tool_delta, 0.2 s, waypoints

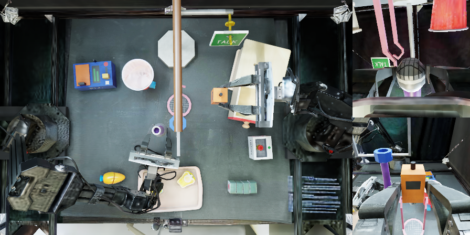R 109 560 72, -100 0 -1, -1 -1 100, 31. L -49 715 -8, 17 -4 98, -98 -7 17, 36. Camera 861, 0 100 4, 100 0 0

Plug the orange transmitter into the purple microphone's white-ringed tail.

R500500500500500500469 L499499500500500500464
